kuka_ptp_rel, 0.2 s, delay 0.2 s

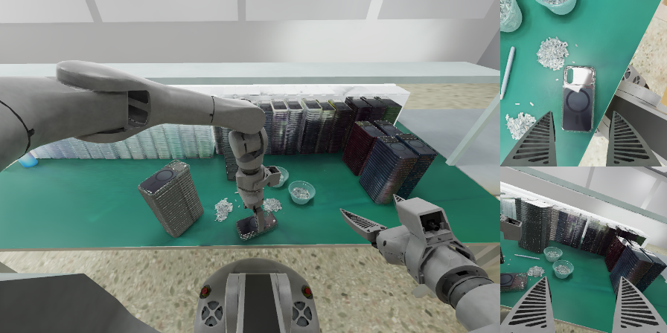R joints -156 6 6 -166 -20 -25 16, 107 -271 292, 92 -3 -40, 10 -95 30, 119. L joints 0 17 106 -81 -91 69 6, 228 18 89, 5 -4 -100, -90 -44 -3, 100. Base. Camera -225 26 688, 78 0 -63, 0 -100 0

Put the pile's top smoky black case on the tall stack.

L: PTP_REL {A1 -1.18, A2 -2.46, A3 3.67, A4 2.64, A5 0.15, A6 -1.62, A7 -3.16}
L: GRIP(101.2)
